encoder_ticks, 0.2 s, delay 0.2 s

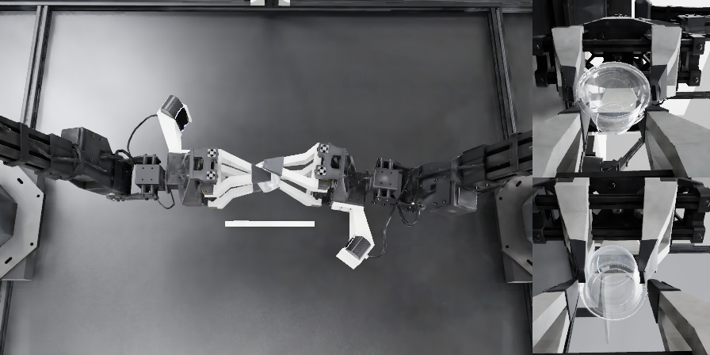R joints -6 19 50 3 -69 -91, 58 -2 143, 14 99 -1, 0 1 100, 46. L joints 8 18 52 9 -70 -93, 34 12 144, 0 -100 -3, 0 -3 100, 31. Camera -151 7 812, 28 0 -96, 0 -100 0
1984,2263,2619,2082,1267,1011,46,2143,2258,2644,2154,1257,993,31

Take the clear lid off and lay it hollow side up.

1952,2270,2604,2049,1276,1023,44,2145,2258,2644,2153,1257,993,28
